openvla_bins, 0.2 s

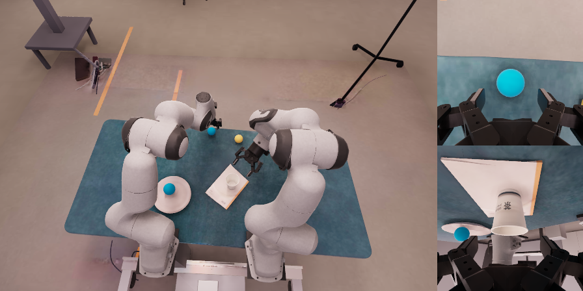R 114 123 1202, -59 79 18, 69 61 -38, 84. L -47 -106 1392, 7 36 93, 100 1 -8, 72. Camera 1205, 0 -53 -85

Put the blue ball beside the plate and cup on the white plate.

128 128 128 128 128 128 254 128 134 145 128 128 128 216
